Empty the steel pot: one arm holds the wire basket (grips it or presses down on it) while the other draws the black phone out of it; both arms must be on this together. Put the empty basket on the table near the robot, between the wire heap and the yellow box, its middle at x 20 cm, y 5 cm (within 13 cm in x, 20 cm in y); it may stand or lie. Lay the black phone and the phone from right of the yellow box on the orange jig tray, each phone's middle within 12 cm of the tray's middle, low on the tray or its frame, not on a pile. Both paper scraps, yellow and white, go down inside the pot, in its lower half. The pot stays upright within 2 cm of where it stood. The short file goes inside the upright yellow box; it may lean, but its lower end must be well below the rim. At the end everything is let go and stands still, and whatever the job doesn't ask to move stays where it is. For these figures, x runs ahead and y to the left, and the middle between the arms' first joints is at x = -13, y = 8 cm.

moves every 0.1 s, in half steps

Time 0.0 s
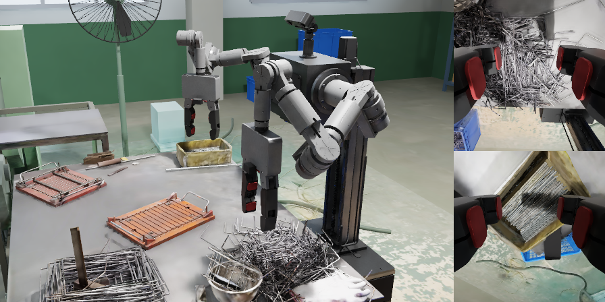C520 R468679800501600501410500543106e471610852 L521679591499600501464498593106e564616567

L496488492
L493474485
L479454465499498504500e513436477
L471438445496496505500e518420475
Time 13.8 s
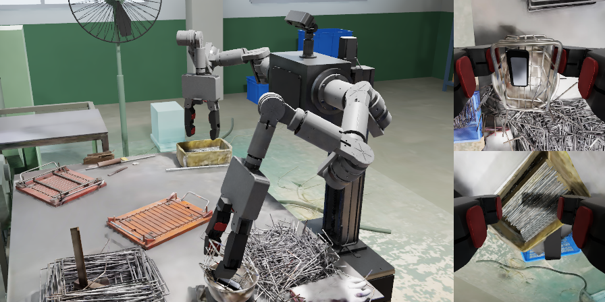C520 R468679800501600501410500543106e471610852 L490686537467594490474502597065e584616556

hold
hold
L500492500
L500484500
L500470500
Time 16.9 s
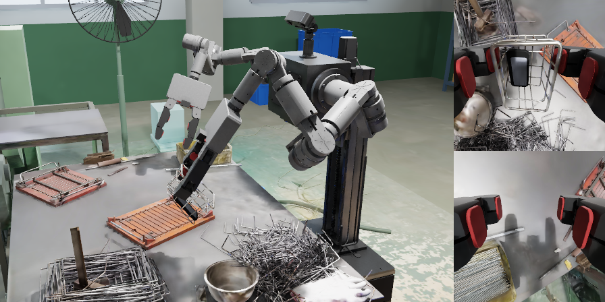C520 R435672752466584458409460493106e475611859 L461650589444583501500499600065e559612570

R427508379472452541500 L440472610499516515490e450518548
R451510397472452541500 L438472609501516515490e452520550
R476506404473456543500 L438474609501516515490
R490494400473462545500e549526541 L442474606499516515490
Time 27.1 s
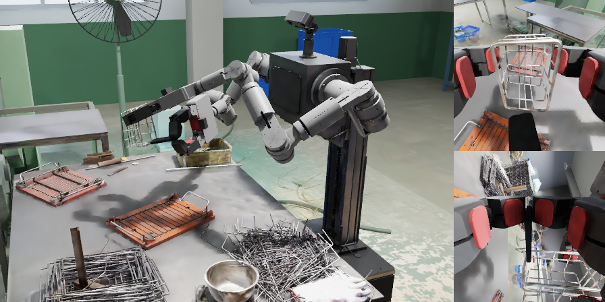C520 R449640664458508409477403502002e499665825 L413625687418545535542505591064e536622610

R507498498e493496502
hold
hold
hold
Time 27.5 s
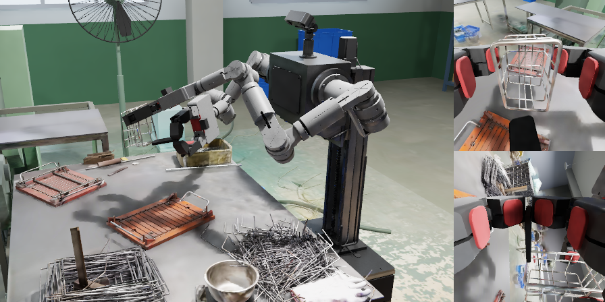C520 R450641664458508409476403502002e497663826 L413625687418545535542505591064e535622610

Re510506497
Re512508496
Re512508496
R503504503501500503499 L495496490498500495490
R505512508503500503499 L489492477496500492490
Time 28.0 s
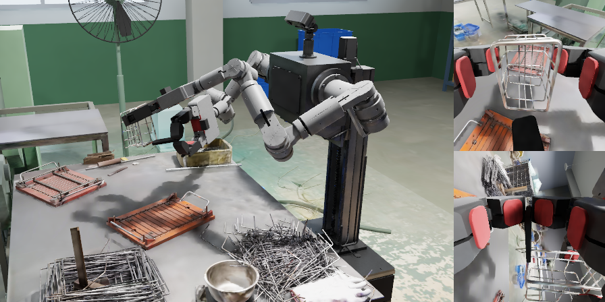C520 R451642664459508409477403501002e494660827 L412625685419547535542506591064e535618610

R508528520507502509499e444444548 L481484448495502485490
R511540528510502514499e393378548 L476482427492502476490
R514550531511502517499e410384520 L500486419490502475490
R498540533512504526499e464446512 L525492415490504475490
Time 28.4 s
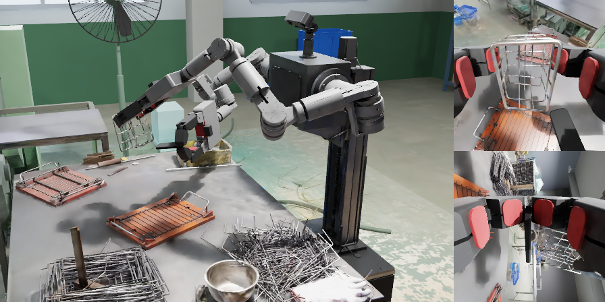C520 R453650669457510410487401495002e478642833 L410621669428562532544505590064e533601608

R496534516513504517499 L558510419491502478490
R499542502516502508499 L588532430493500478490
R501548485530504500499 L596538429492500480490
R496552475543506494499 L599538423492500482490
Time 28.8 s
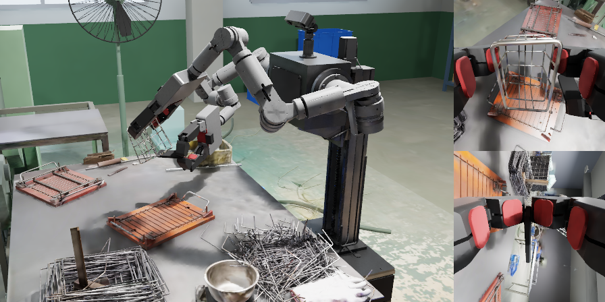C520 R453661669454525415491403477002e474635825 L427628654439574528545503589064e534600606

R493562461553504490499e444376362 L600538426492500482490
R488570453561502486499e467364347 L598538430492500482490
R489562466557496483499 L600538426492500480490
R495560483549492477499 L600538424490500479490
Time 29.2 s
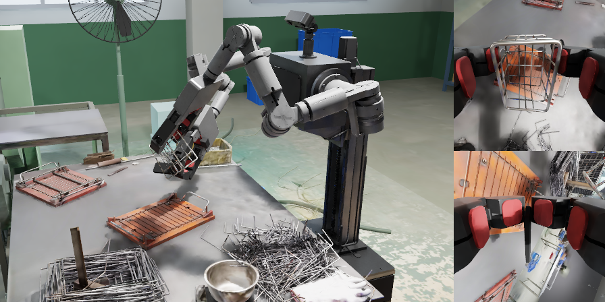C520 R451676662460561432482422440002e468613799 L448636638450583523546502589064e537601598

R499558504541488475499 L598540436490500481490e508514484
R498556518540484472499 L596544448492500482490e506520489
R505554521536484473499 L587554483492498480490
R499552521533486474499 L580562514490498479490
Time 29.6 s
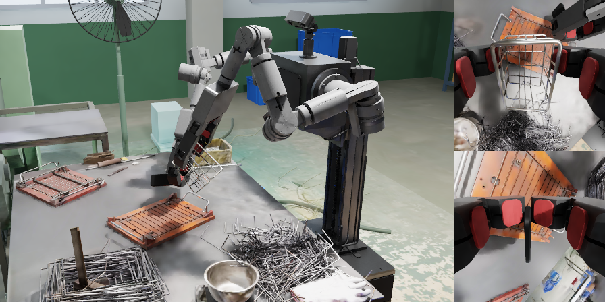C520 R449688665480584450478446419002e470605788 L467645630462591517545502590064e538605596

R496554516525490479499 L571572550491498478490
R499550508518492485499 L567578572491498478490
R496546505509496493499 L562578580492498480490e487520536
R499542497 L563580583490498479490e489512530
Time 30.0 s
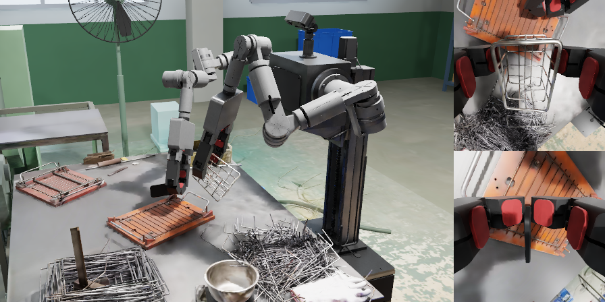C520 R449697666490590458478457412002e476605778 L481661645476596511543501590064e535610605

R494528498502502501534 L566580582491498478490
R494518500502502501534 L563580583491498478490
R497500503500500500527 L560578580490498479490e489510547
R495486507499500502495 L559576577492498480490e490504543
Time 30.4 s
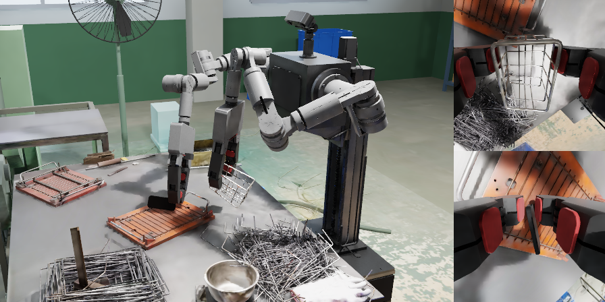C520 R449700666490591459478458412028e476606777 L494678662491600504542500591064e532613616

R496476511 L547570564494498483490
R496468516500502500513 L533566555493500485490
R499452521497502501540 L518558539492500486490
R499434525493502502540 L508552531494498487490
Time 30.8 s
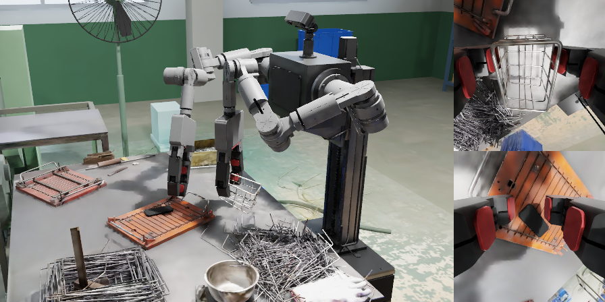C520 R450691668490590457479456413071e473604782 L500692672503600498541501591064e531615626

R499428527490502503540 L502546524493498489490
R496426528488502504529 L503542520493500491490
R497446520490502503511 L503528516496500494540
R497468514 L500516511498500495540
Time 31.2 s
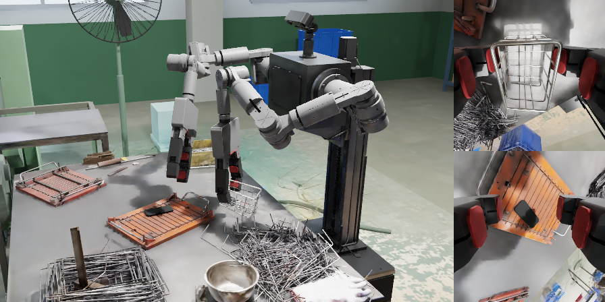C520 R451678672488586450480449416106e468601792 L501699675509599494540502592081e531614632

R495484509 L500504506499500497540
R496496505 L499494502500500500511
R494500504 L500478500502500505526
R495500502 L497466501505500508500
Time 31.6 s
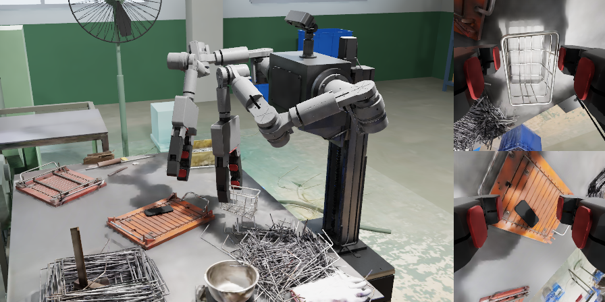C520 R451677673488586450480449416106e468600793 L501696677507600495541501591106e530612631

R495500502 L495446502508500514500e502514484
R495500502 L491426501510500521500e503510480
R497502503 L491428501510500521500
L493430502510502519500
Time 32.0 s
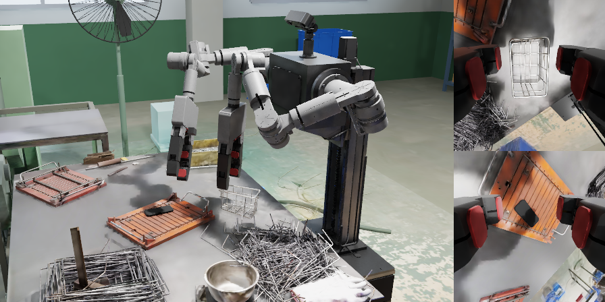C520 R451677673488586450479449417106e468600793 L499682678493600503541500591106e531612627

L496452500506502513500
L496472499504500508500
L498486499e499488487
Le500490489
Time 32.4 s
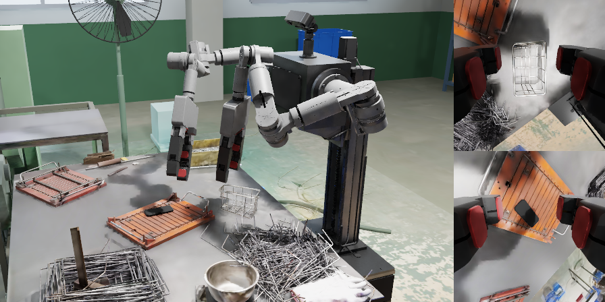C520 R451677673488586450479449417106e468600793 L498676678488599505541500591106e530611624

hold
hold
hold
R494500511496506499500
R487502523495512496500
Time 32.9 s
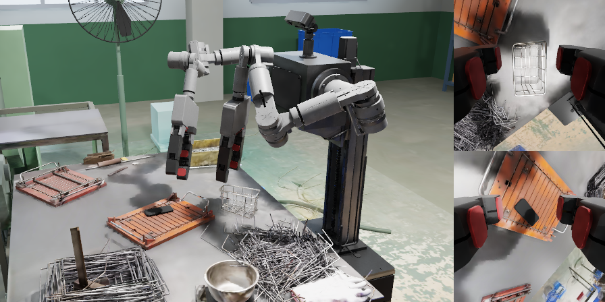C520 R450676674487585449477448418106e467601797 L498676678488599505541500591106e530610624

R468508552493524491500
R458512574491534488500
R443516596488546485500
R437514607487550484500
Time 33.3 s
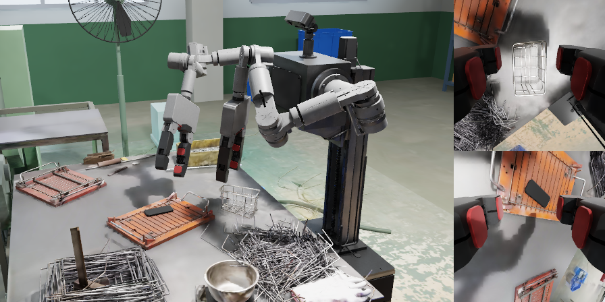C520 R441679691481583447451446432106e464605814 L498676678488599505541500591106e530610624

R437514609485550484500
R435516613485552482500
R435516613485552482500
R437516609485552484500
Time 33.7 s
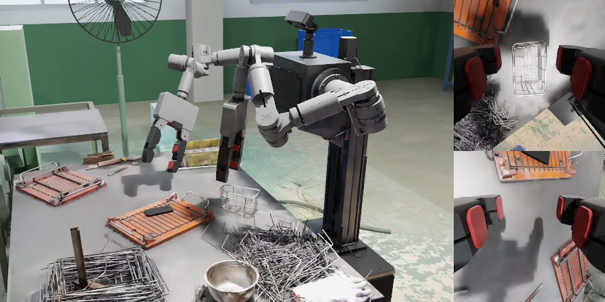C520 R429682711473581447426448458106e466609835 L498676678488599505541500591106e530610624

R435516613485552484500
R438516611485552482500
R436516611485552482500
R438516609485552482500
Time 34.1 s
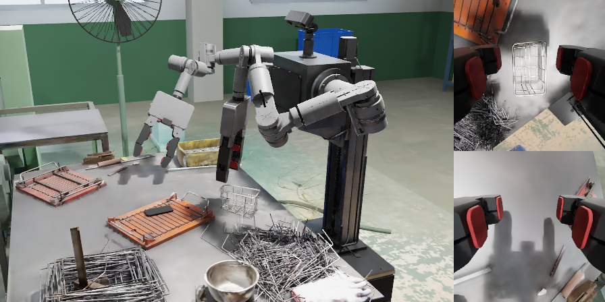C520 R414686737462579452410457501106e473610855 L498676678488599505541500591106e530610624

R438516611485552482500
R438516611487552483500
R436514611487552484500e532504546
R439514608485550484500e530506539
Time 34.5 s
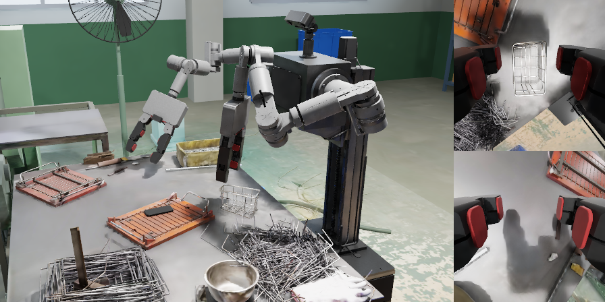C520 R401688760455579459413471539106e480610866 L498676678488599505541500591106e530610624

R438518611485552482500
R438516609485552482500
R438514609485552482500
R438514611485552482500
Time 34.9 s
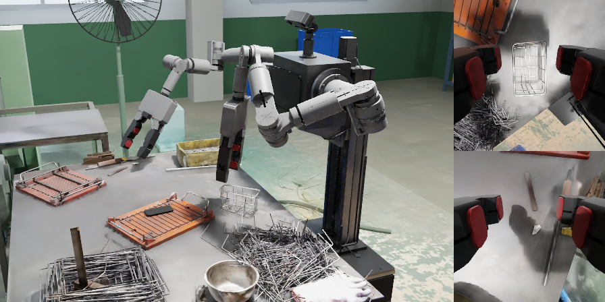C520 R388691783452581468432488572106e484609871 L498676678488599505541500591106e530610624

R448512594487544484500
R454512585488540487500
R468508559493528491500
R481506535496516494500
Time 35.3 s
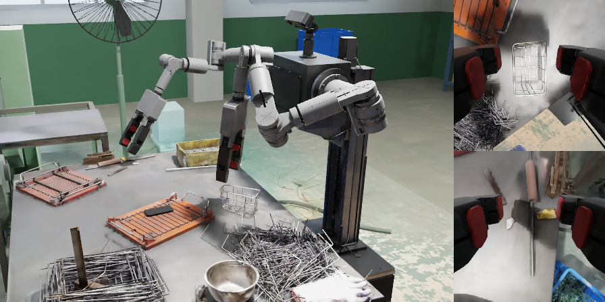C520 R379694799452584474452499588106e484609872 L498676678488599505541500591106e530610624

R493504514499506497500
hold
hold
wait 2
R499496497497508501500
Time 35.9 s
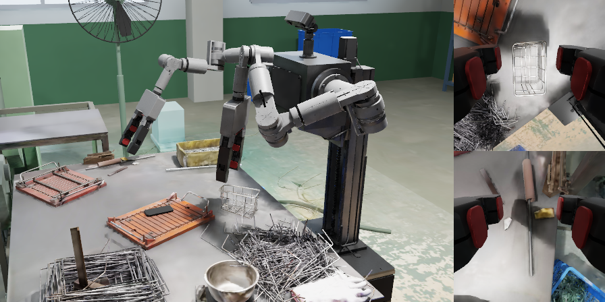C520 R379694800451584475454500589106e484609871 L498676678488599505541500591106e530610624

R498492495495516502500
R493484485492536505500
R490480479489552507500
R489472472486562510500
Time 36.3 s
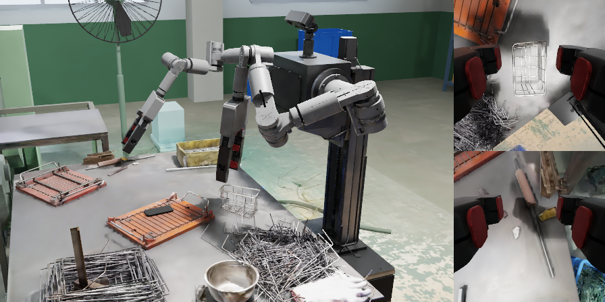C520 R378691796443581485483506598106e481611867 L498676678488599505541500591106e530610624

R486468474483570511500
R488476470483574513500
R487482472485574512500
R486494474483574511500
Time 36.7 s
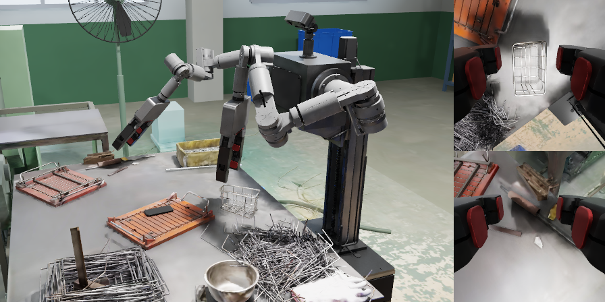C520 R375687791435575510536519592106e470616844 L498676678488599505541500591106e530610624

R486504476483574511500
R486514476483572511500
R487518476483572511500
R489518479486558508500
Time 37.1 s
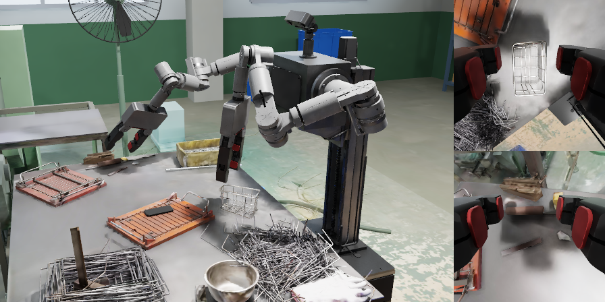C520 R372691787441573534575533558106e466620812 L498676678488599505541500591106e530610624

R492516480489544507500
R495520485494524504500
R497526490497510501500
R499530497
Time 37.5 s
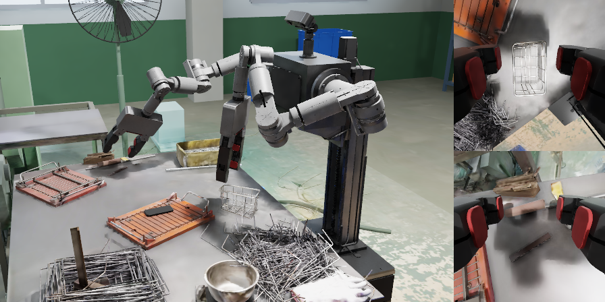C520 R370694786446573541582537544106e469619798 L498676678488599505541500591106e530610624

R499530497
R501524498
R500514500
R500504500
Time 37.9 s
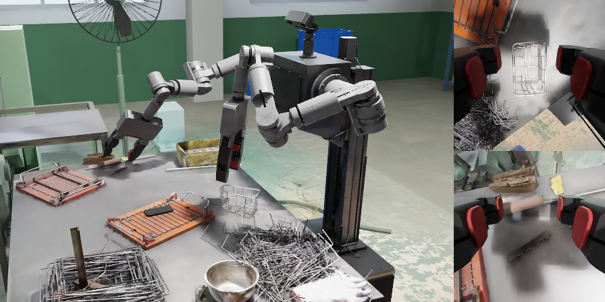C520 R370699785446574541582537543106e469620797 L498676678488599505541500591106e530610624

R498502499
hold
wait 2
R500502500
R502502501
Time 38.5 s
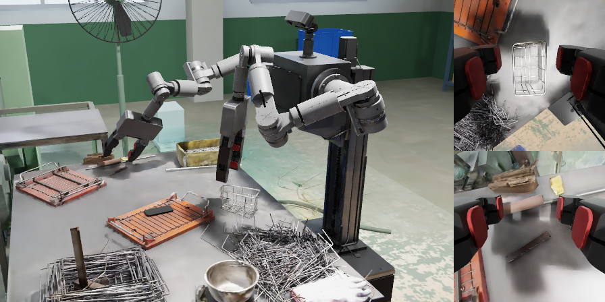C520 R370699785446574541582537543106e469620797 L498676678488599505541500591106e530610624

R502504501
R500504500
R500504500
R500504500
R500506500
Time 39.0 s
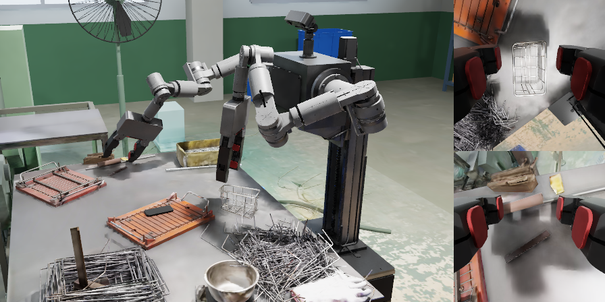C520 R370700785446574540582537543106e469621798 L498676678488599505541500591106e530610624

hold
R500504500
R500504500
R500504500
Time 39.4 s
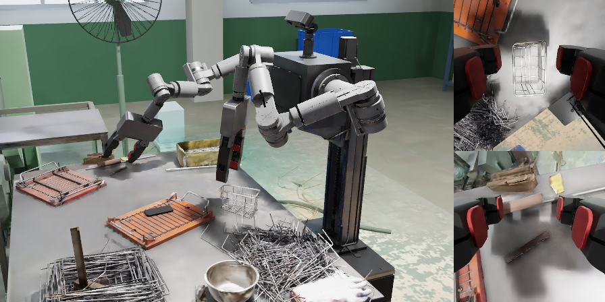C520 R370700786446574541582537543106e469621798 L498676678488599505541500591106e530610624

hold
R501504498
R500500500
R500500500
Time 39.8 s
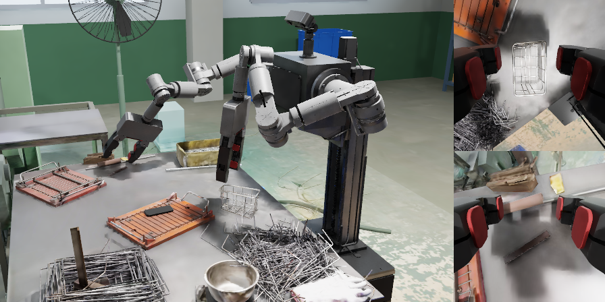C520 R370701786446573541582537543106e470621797 L498676678488599505541500591106e530610624

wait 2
R503500497
R504500495501498498500
R509502488500490496500
R513502481500484494500
R520502473499480491500
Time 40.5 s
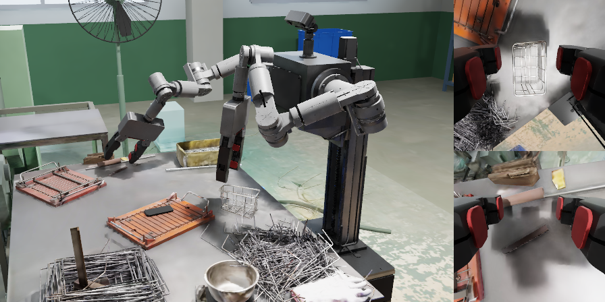C520 R372701782445575536580534550106e469622801 L498676678488599505541500591106e530610624

R525506473500476489500
R525506477496484488500
R526508482495496485500
R523506485491508484500
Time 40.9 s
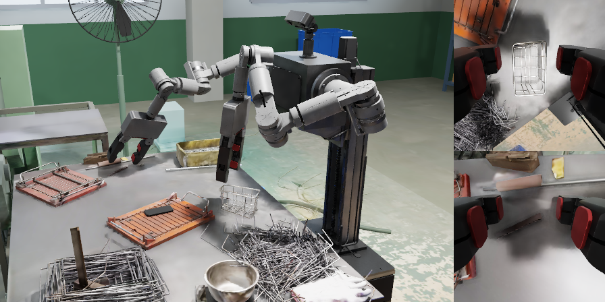C520 R377702778450581530578528556106e468622805 L498676678488599505541500591106e530610624

R523504485487514483500
R523502479487506484500
R522502474490494488500
R522502470495482492500
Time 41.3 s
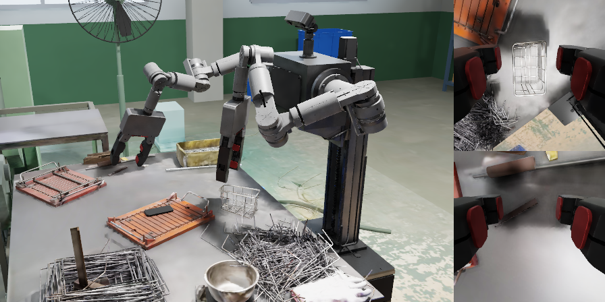C520 R382703773459588523582524553106e467618803 L498676678488599505541500591106e530610624

R522504468496476494500
R525504467500476496500
R524502470503478497500
R525502467504482500500
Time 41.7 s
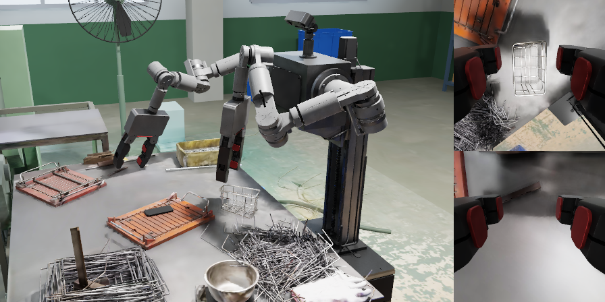C520 R387703766458589516572522565106e467620807 L498676678488599505541500591106e530610624

R527502467502486501500
R528502470500488500500
R527500472501490498500
R529500472501492498500
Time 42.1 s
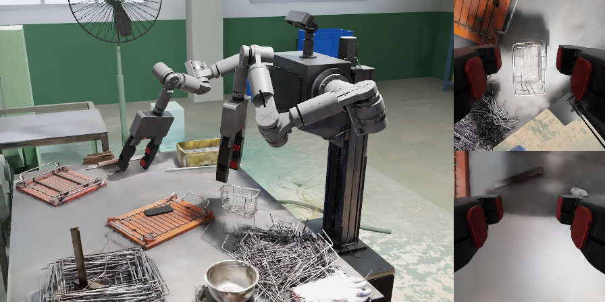C520 R392703761457589514567521571106e467622806 L498676678488599505541500591106e530610624

R530500471498492499500
R526500475498492499500
R525502479499492497500
R516502485
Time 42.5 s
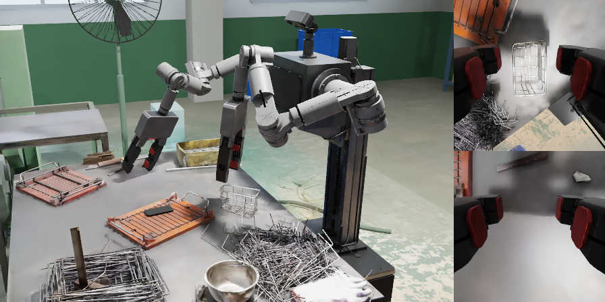C520 R398703755457590510563522574106e468623806 L498676678488599505541500591106e530610624

R510500491
R506500496
hold
hold
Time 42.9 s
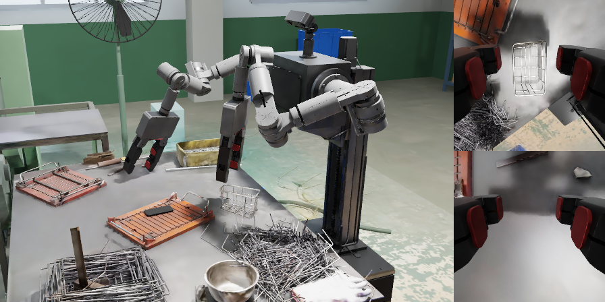C520 R399703754457590510563521575106e468623806 L498676678488599505541500591106e530610624

hold
R497494503
R496490505
R486482520498506499500
R478478537497514497500
R465480562495524496500
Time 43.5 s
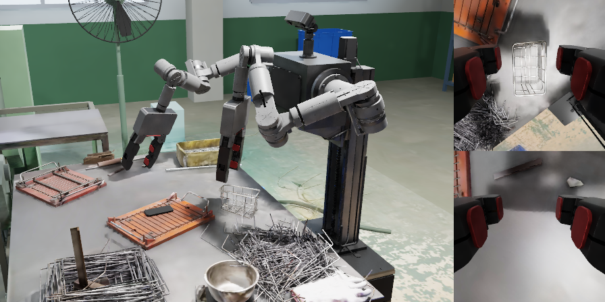C520 R396700760460591512569521570106e467621807 L498676678488599505541500591106e530610624

R457484576495532496500
R454492585495534496500
R454500583494534498500
R462510569496528499500
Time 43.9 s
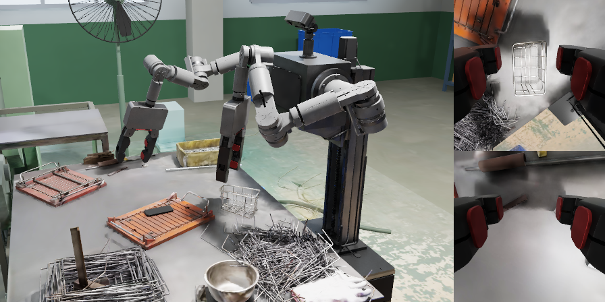C520 R387700777466592518584521551106e465617810 L498676678488599505541500591106e530610624

R473518550496520499500
R486520527498510499500
R495520509
R499512497
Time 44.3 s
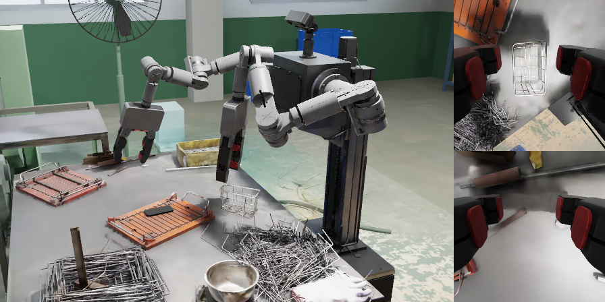C520 R384703782467592519587522545106e465617811 L498676678488599505541500591106e530610624

R502508494
R506502485
R509500480
R515500471
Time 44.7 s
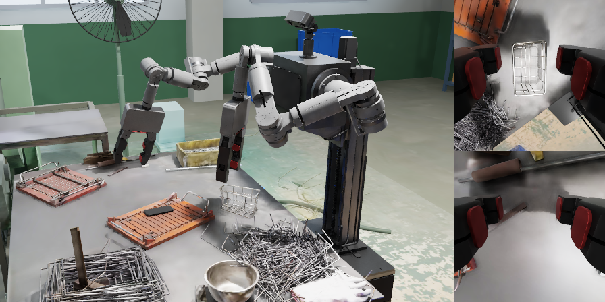C520 R385703779467593518587522544106e466617809 L498676678488599505541500591106e530610624

R519500466
R519500465
R519500465
R521500465
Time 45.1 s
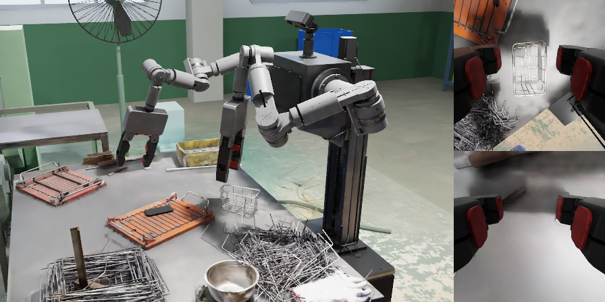C520 R390704772467593518587522544106e467618804 L498676678488599505541500591106e530610624

R521500465
R521498465
R521498465
R521500467
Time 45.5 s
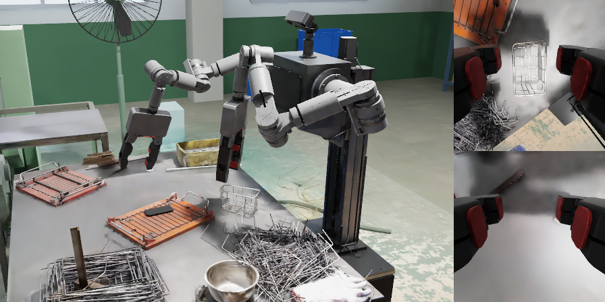C520 R394704764467593518587522545106e468618800 L498676678488599505541500591106e530610624

R520500463
R519500465
R521500465
R521500467498500499500
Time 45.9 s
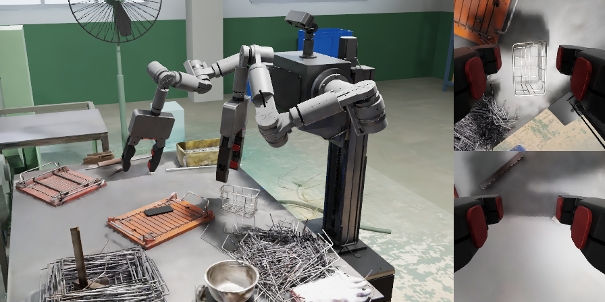C520 R399704757467593518587522545106e469618794 L498676678488599505541500591106e530610624

R521498465
R521498465498502499500
R523500466496502499500
R526500471496510500500
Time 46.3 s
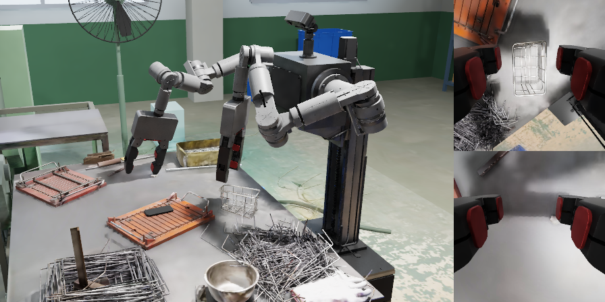C520 R403703751468593517588523542106e471617790 L498676678488599505541500591106e530610624

R529498474493516502500
R529496474492524504500
R528496476494532504500
R527498474496530505500
